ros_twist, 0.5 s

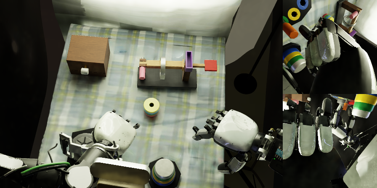R 319 -204 61, -39 65 -65, -70 -67 -25, 80, tips 40 125 69, 42 18 77, 27 75 4, 41 71 -10, 53 70 -27. L 295 48 71, -3 -7 -100, 93 -37 -1, 38, tips 18 -103 82, 18 -39 84, 19 -74 17, 37 -73 8, 51 -74 -6. Camera 11 -50 1016, 43 4 -90, 8 -100 0

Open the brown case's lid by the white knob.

right_twist: {linear: {x: 0.000, y: 0.000, z: 0.000}, angular: {x: 0.00, y: 0.00, z: 0.00}}
right_gripper: {position: 0.077}
right_thumb: {thumb_x: 0.000, thumb_y: 0.000, thumb_z: 0.000}
right_index: {index_x: 0.000, index_y: 0.000, index_z: 0.000}
right_middle: {middle_x: 0.000, middle_y: 0.000, middle_z: 0.000}
right_ring: {ring_x: 0.000, ring_y: 0.000, ring_z: 0.000}
right_little: {little_x: 0.000, little_y: 0.000, little_z: 0.000}
left_twist: {linear: {x: 0.050, y: 0.004, z: 0.060}, angular: {x: 0.11, y: -0.12, z: -0.46}}
left_gripper: {position: 0.044}
left_thumb: {thumb_x: 0.000, thumb_y: 0.000, thumb_z: 0.000}
left_index: {index_x: 0.000, index_y: 0.000, index_z: 0.000}
left_middle: {middle_x: 0.000, middle_y: 0.000, middle_z: 0.000}
left_ring: {ring_x: 0.000, ring_y: 0.000, ring_z: 0.000}
left_little: {little_x: 0.000, little_y: 0.000, little_z: 0.000}
